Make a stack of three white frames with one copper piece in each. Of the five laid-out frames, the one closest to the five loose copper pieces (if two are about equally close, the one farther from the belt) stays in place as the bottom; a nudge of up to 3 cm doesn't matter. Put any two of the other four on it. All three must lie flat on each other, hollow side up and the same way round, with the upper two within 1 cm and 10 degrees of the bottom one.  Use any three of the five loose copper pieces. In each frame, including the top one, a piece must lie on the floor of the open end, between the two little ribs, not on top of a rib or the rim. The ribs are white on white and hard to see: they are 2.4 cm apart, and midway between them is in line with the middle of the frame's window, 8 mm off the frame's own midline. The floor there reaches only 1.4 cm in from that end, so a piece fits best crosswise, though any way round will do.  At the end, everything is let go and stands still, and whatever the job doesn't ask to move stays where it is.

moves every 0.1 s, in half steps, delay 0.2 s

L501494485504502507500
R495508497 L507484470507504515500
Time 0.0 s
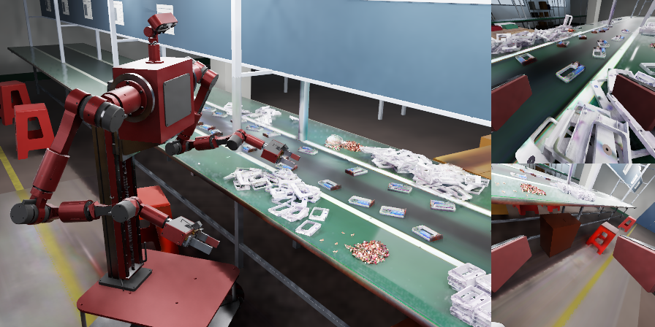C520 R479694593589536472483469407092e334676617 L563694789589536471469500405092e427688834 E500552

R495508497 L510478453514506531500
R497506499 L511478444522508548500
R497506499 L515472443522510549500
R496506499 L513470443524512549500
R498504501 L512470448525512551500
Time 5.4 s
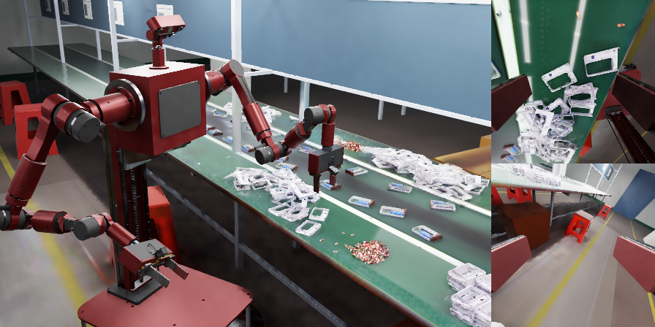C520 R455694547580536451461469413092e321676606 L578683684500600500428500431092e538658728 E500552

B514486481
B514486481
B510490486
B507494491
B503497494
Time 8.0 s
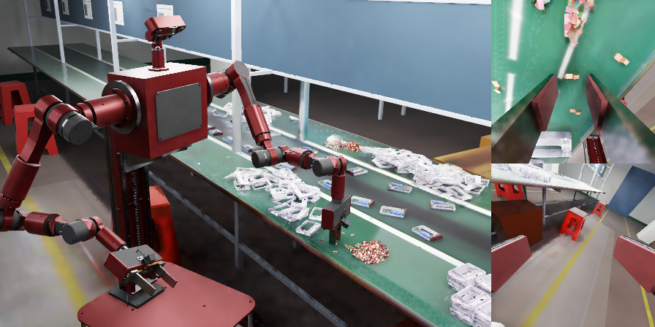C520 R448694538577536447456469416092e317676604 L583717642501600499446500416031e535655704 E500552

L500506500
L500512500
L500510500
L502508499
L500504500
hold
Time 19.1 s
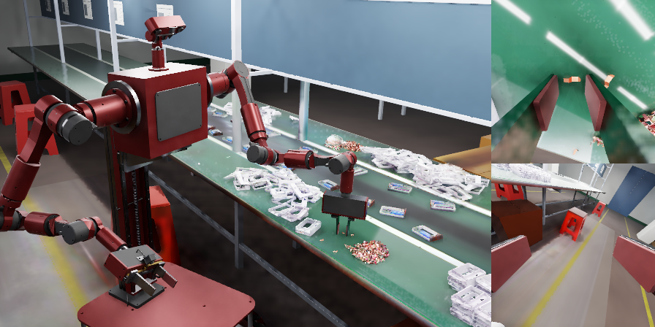C520 R448694538577536447456469416092e317676604 L594719661500600501593501463029e527656699 E500552

L500500500500500500482
L500500500500500500482
L500500500500500500494
hold
hold
hold
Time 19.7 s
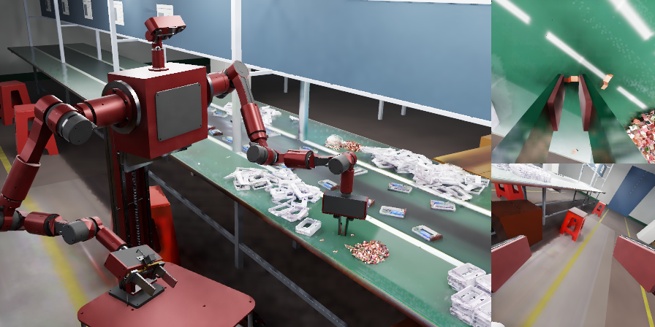C520 R448694538577536447456469416092e317676604 L594719661500600501593500463016e526656699 E500552

L498476497500500500506
L495454493
L459456497502506499500
L427460501502512499500
L395478501500516500500
L377490499498520501500
L378500501501518502500
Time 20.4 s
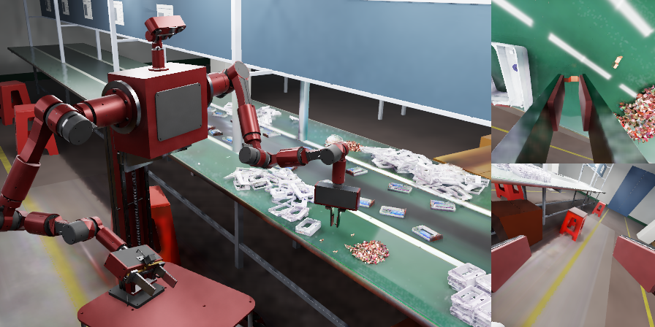C520 R448694538577536447456469416092e317676604 L586710661500600501591500459016e520657696 E500552

L390502504500514500500
L421512500500510500500
L447522498501506502500
L476524500
L493524505
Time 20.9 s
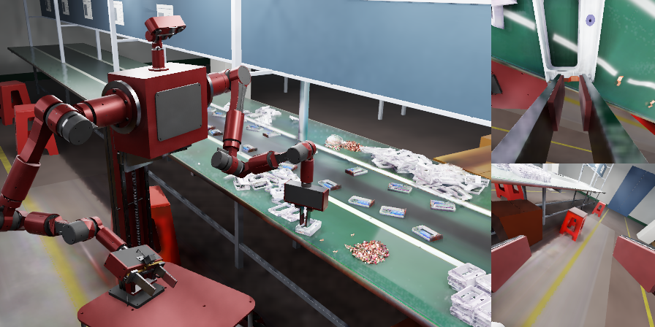C520 R448694538577536447456469416092e317676604 L557710661500600501584501446016e494665695 E500552

L501514504
hold
hold
hold
hold
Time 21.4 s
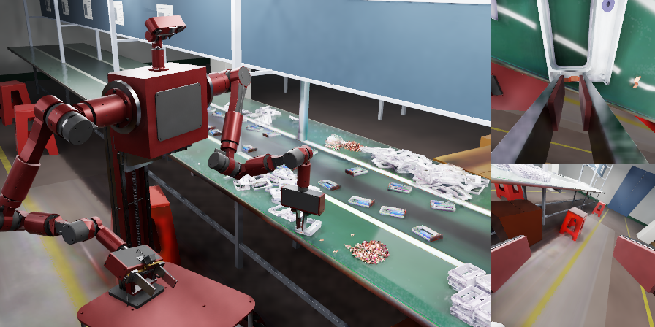C520 R448694538577536447456469416092e317676604 L555714662500600502583501445016e491667697 E500552

L502498499499500498514
L502496499500500500507
hold
hold
hold
hold
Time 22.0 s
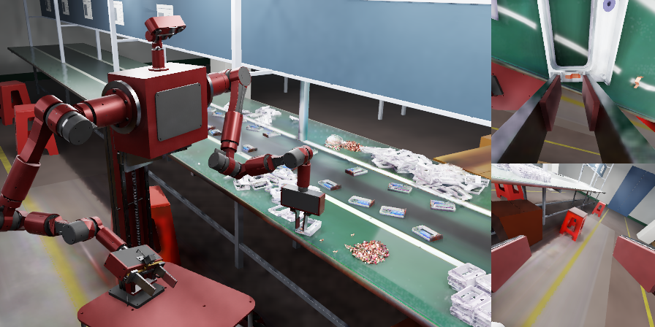C520 R448694538577536447456469416092e317676604 L555714662500600502583501445023e491667697 E500552

L500482500
L500466500
L503472535499496498488
L505484570497494500488
L508492595498492501500
L511498608500490500500
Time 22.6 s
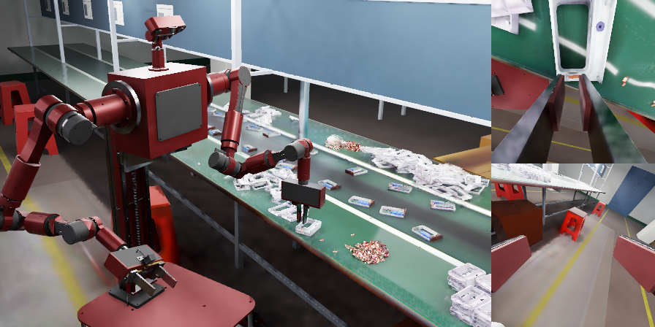C520 R448694538577536447456469416092e317676604 L556708666501600500584500446014e492667697 E500552

L511500605499490498500
L510502601500492500500
L509512577500494500500
L507518554
L503522528
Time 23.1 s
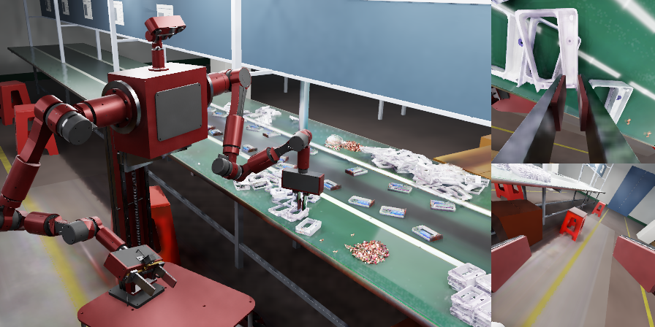C520 R448694538577536447456469416092e317676604 L559708693500600500588500452012e493674706 E500552

L500524507
L498514501
hold
hold
hold
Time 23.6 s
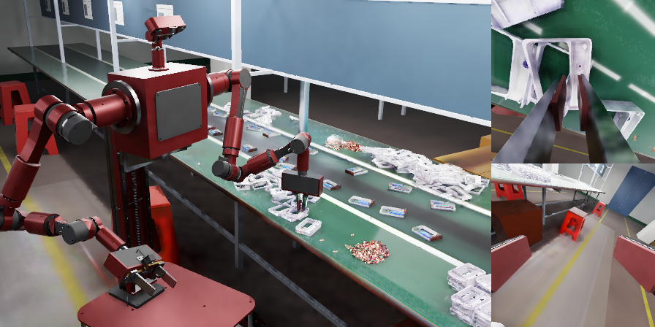C520 R448694538577536447456469416092e317676604 L559713699501600500588499453012e491677711 E500552

L499506498
L497512495
L499512498
L502510503
L502506503
hold
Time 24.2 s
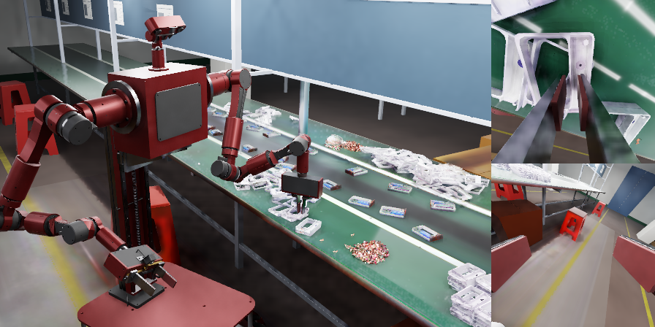C520 R448694538577536447456469416092e317676604 L559715698501600500588499453012e490677711 E500552

hold
hold
L498500501500498500488
L500498500500498500488
hold
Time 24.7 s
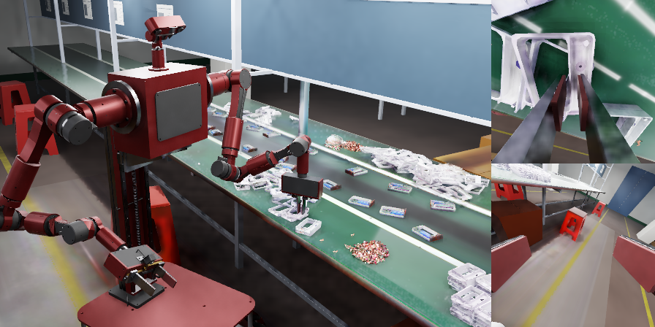C520 R448694538577536447456469416092e317676604 L559715698501600500588499453007e490677711 E500552

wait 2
L500480497
L501462494
L505462477500502500500
L510464456
L518478426501506502500
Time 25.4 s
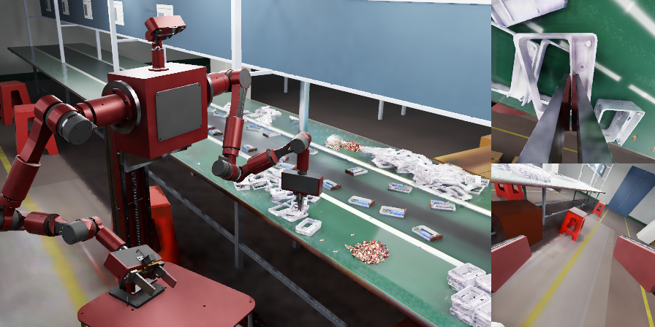C520 R448694538577536447456469416092e317676604 L559711698500600500589500454001e492676709 E500552

L525490401503510500500
L524498402502510499500
L521502412500508500500
L517512441
L514520468
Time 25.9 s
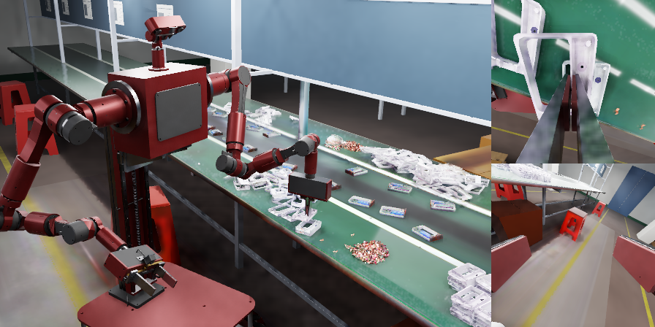C520 R448694538577536447456469416092e317676604 L564708676500600502585501448001e498669700 E500552

L506522488
L497522500
L497512502
hold
hold
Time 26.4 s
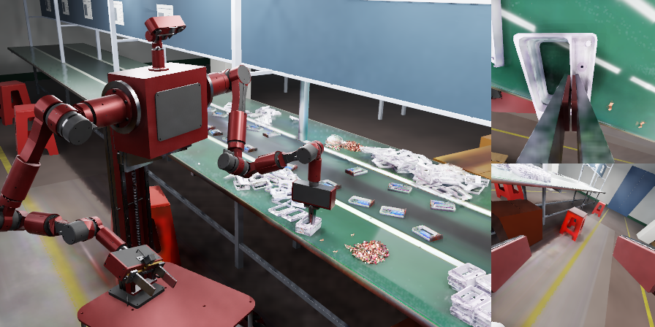C520 R448694538577536447456469416092e317676604 L566712669500600501585500447001e499667698 E500552

hold
L502498499500502500514
L502496499500502500511
L503482498500504500500
L506470498500506500500
L530476491500532500500
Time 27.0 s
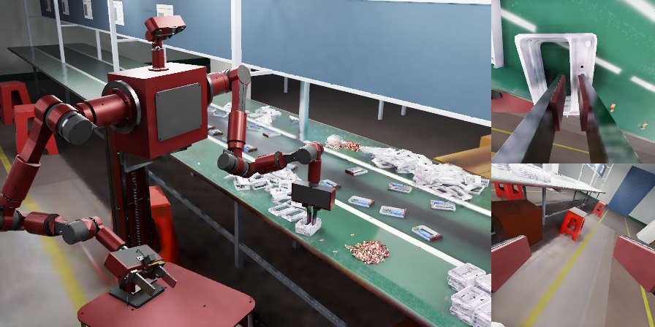C520 R448694538577536447456469416092e317676604 L566712670500600501584501446013e499667698 E500552

L553484484500556500500
L563490485500572500517
L564496484500582500517
L563498485500584500500
L558496485499584498500
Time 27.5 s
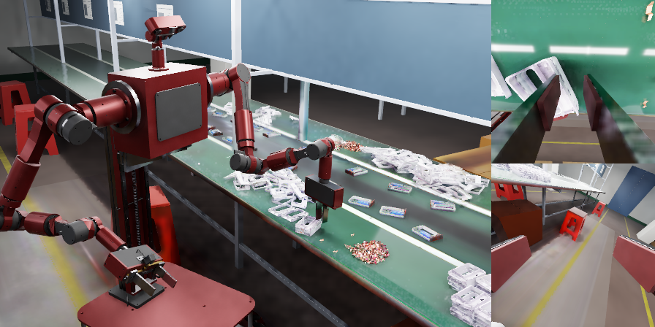C520 R448694538577536447456469416092e317676604 L576708666499600501550501413028e514665701 E500552

L558498488502584499500
L558498488502584499500
L561504486500584500500
L566510485500584500500
L551528488500570500500
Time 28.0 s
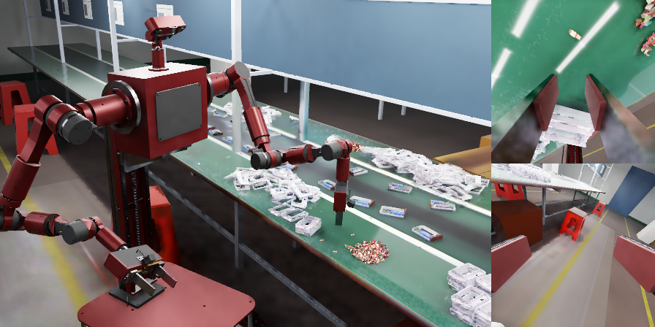C520 R448694538577536447456469416092e317676604 L592708662501600501469501405029e534660709 E500552

L535542494500554500500
L517538500500528500500
L504530502
L498516501
hold
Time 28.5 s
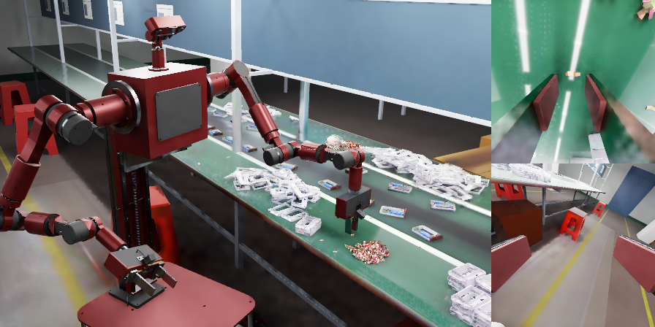C520 R448694538577536447456469416092e317676604 L602716660501600500428501431029e546654714 E500552

hold
hold
L500502497
L500504493
L498508497
L496510501
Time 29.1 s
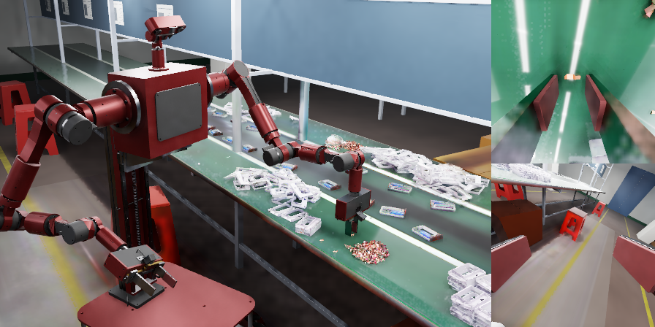C520 R448694538577536447456469416092e317676604 L601718660501600500428501431029e545655714 E500552

L498506501
hold
hold
hold
L500500500500500500482
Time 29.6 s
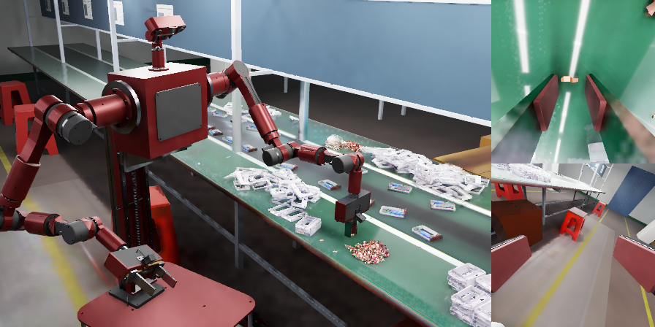C520 R448694538577536447456469416092e317676604 L601719660501600500428501431029e545655714 E500552

L500500500500500500482
L500500500500500500494
hold
hold
hold
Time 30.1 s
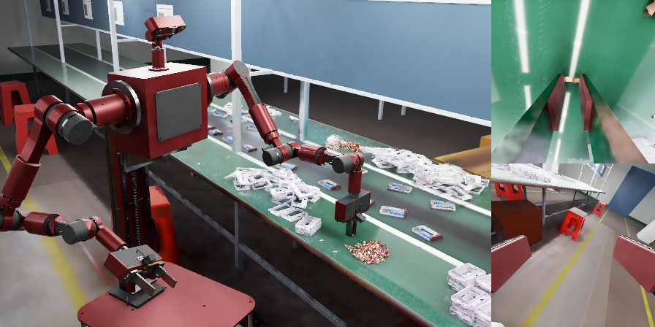C520 R448694538577536447456469416092e317676604 L601719660501600500428501431016e545655713 E500552

L499478498500494500506
L499458496500488500500
L476450500500462500500
L452444505500436500500
L431466503500422500500
L416486503500414500500
L415494502498412501500
